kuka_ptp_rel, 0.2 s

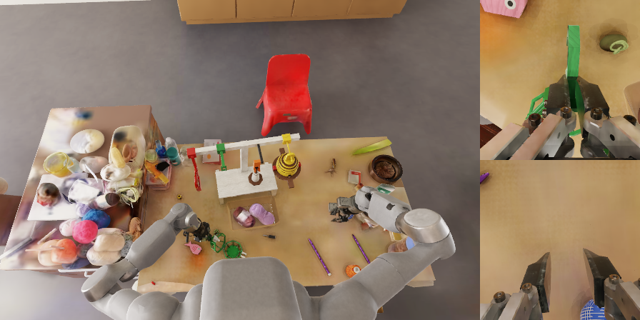R joints 32 29 -118 74 36 7 -36, 404 -446 78, 3 21 -98, 100 -7 2, 33. L joints 36 -45 24 -97 -156 -9 -75, 325 149 72, -14 -29 -95, 90 -43 0, 8. Camera 32 10 1451, 46 -1 -89, -4 -100 -1

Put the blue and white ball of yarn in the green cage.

R: PTP_REL {A1 -0.25, A2 0.64, A3 0.07, A4 -2.26, A5 -0.93, A6 0.23, A7 -1.19}
R: GRIP(33.8)
L: GRIP(0.0)
